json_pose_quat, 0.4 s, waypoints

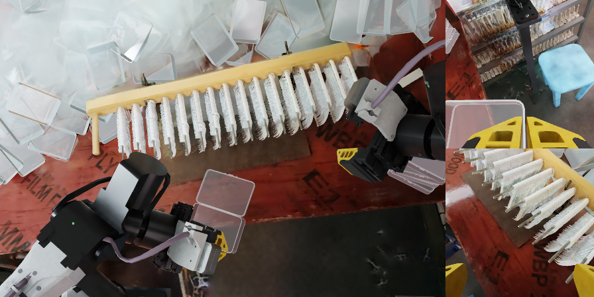R 270 -118 229, 36 64 -67, 89 -45 5, 81. L 93 93 172, -15 -80 -59, -94 30 -15, 2. Camera -4 -4 933, 32 12 -94, 4 -99 -12
{"right": {"position": [0.270, -0.118, 0.229], "rotation": [0.192, -0.774, -0.488, -0.355], "gripper": 0.081}, "left": {"position": [0.093, 0.093, 0.172], "rotation": [0.322, 0.499, -0.738, 0.321], "gripper": 0.002}}

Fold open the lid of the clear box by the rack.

{"right": {"position": [0.245, -0.224, 0.166], "rotation": [-0.078, -0.835, -0.502, -0.213], "gripper": 0.078}, "left": {"position": [0.102, 0.147, 0.083], "rotation": [0.302, 0.644, -0.629, 0.314], "gripper": 0.000}}
